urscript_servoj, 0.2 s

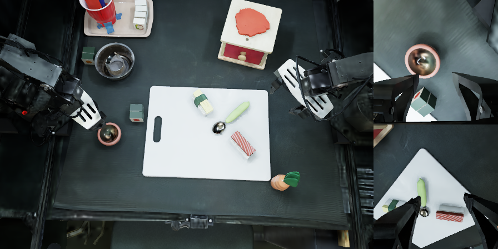R joints 8 -20 45 -10 58 150, -6 -209 123, 15 14 -98, -71 -68 -20, 61. L joints -15 -31 61 -6 51 123, -61 286 81, -11 -12 -99, 70 70 -16, 45. Camera -289 27 845, 28 2 -96, 4 -100 -1
servoj([0.1327, -0.3522, 0.7808, -0.1833, 1.0106, 2.6111]) # right
rq_move(4) # right
servoj([-0.2643, -0.5442, 1.0586, -0.0972, 0.8845, 2.1386]) # left
rq_move(69) # left

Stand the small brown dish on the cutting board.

rq_move(0) # right
servoj([-0.2703, -0.5419, 1.0588, -0.0978, 0.8837, 2.1386]) # left
rq_move(67) # left
